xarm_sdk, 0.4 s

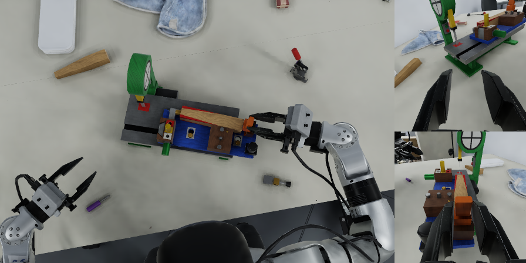R 279 -153 134, 43 89 -15, 90 -44 0, 18. L 264 201 109, 56 -82 -14, -82 -52 -23, 34. Camera 81 8 926, 25 -5 -97, -21 -98 0
right.set_servo_cartesian([278.6, -153.1, 134.2, 179.3, -81.4, 64.8])
right.set_gripper_position(189)
left.set_servo_cartesian([264.5, 201.2, 109.1, -120.3, -74.4, -116.2])
left.set_gripper_position(352)

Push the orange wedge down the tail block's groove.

right.set_servo_cartesian([278.7, -152.7, 127.7, 179.2, -81.3, 64.9])
right.set_gripper_position(0)
left.set_servo_cartesian([264.7, 201.2, 109.2, -120.5, -74.4, -116.0])
left.set_gripper_position(361)
